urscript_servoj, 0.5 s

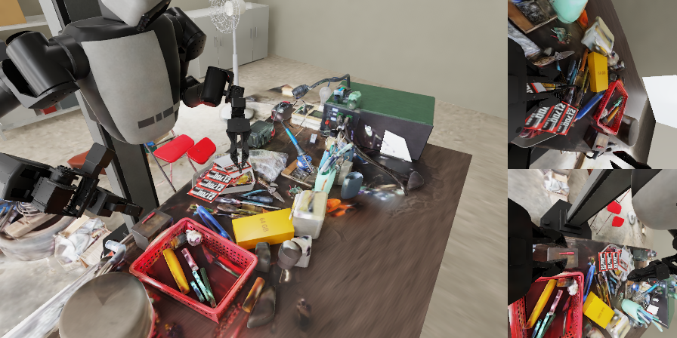R joints 50 -35 -27 -144 7 11 84, 163 -208 130, -2 64 -77, 100 3 0, 26. L joints 29 14 -5 -152 -43 58 -74, 286 135 121, 40 -55 -73, -80 -60 2, 9. Camera 762 -529 733, -42 67 -61, 84 54 1
servoj([0.8682, -0.6153, -0.4653, -2.5066, 0.1210, 0.1857, 1.4639]) # right
rq_move(184) # right
servoj([0.5049, 0.2462, -0.0811, -2.6592, -0.7476, 1.0176, -1.2986]) # left
rq_move(231) # left

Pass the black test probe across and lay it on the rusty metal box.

rq_move(182) # right
servoj([0.4901, 0.2361, -0.1637, -2.6960, -0.8129, 1.0465, -1.2988]) # left
rq_move(255) # left
